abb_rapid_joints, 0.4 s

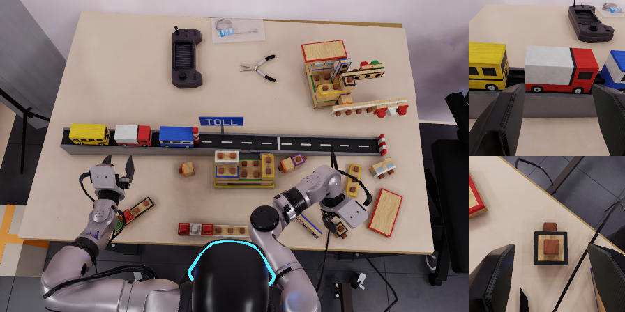R joints -88 13 -96 7 -18 3 -88, 208 -283 66, -48 -42 -77, -65 76 0, 55. L joints -25 103 -56 -13 -98 -31 11, 331 308 144, 97 2 -26, 2 -100 0, 51. Camera 49 -6 985, 34 2 -94, 6 -100 0
T_ROB_R: MoveAbsJ [-88.2,13.2,-95.6,6.8,-18.5,3.2,-87.6], vmax, fine, tool0;
T_ROB_R: g_MoveTo 54.8;
T_ROB_L: MoveAbsJ [-25.3,103.5,-56.0,-13.5,-97.8,-31.0,11.2], vmax, fine, tool0;
T_ROB_L: g_MoveTo 51.1;

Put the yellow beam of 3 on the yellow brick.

T_ROB_R: MoveAbsJ [-85.0,12.6,-99.6,8.4,-16.4,0.4,-82.8], vmax, fine, tool0;
T_ROB_R: g_MoveTo 55.2;
T_ROB_L: g_MoveTo 51.3;
